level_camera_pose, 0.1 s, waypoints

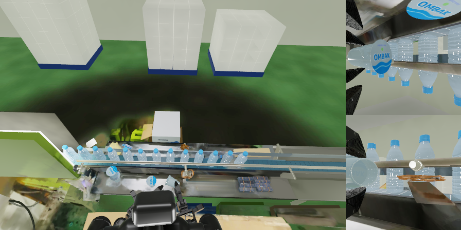R 36 1122 385, -31 1 95, 0 100 -1, 53. L -29 1119 362, 74 0 68, 0 -100 0, 92. Camera 1270, 1 74 68, 100 -2 0
R509780346469501595500600499053 L493780341574500568500400500092

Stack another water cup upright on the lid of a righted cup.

R509780346469500595500600500036 L498780345573500568500400500092
